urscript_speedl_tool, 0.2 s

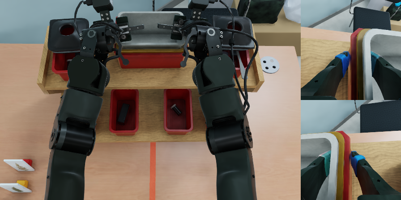R 89 627 545, -14 63 77, 98 20 1, 20. L -91 630 540, 12 64 75, 98 -20 2, 20. Camera 1019, 0 90 45, 100 0 0

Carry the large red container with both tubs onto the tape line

speedl(in_tool([0.015, -0.021, -0.112, 0.03, 0.15, 0.01]), a=5) # right
rq_move(255) # right
speedl(in_tool([0.020, 0.019, -0.117, -0.04, 0.16, 0.04]), a=5) # left
rq_move(255) # left
